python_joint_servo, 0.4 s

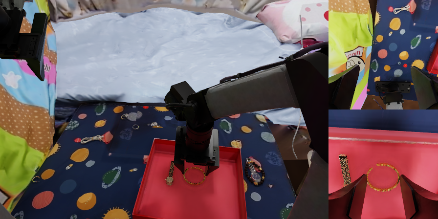R joints 32 93 53 -35 13 38, 263 -89 25, 33 -6 -94, -14 -99 1, 55. L joints 11 84 111 -87 5 11, 273 276 312, 50 2 -86, -1 -100 -3, 87. Camera -160 2 549, 79 -2 -61, -2 -100 0
right.servo_j([0.552, 1.620, 0.932, -0.618, 0.229, 0.658])
right.gripper.move(0.055)
left.servo_j([0.196, 1.472, 1.943, -1.519, 0.082, 0.187])
left.gripper.move(0.087)

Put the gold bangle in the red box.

right.servo_j([0.558, 1.635, 0.902, -0.556, 0.251, 0.676])
right.gripper.move(0.071)
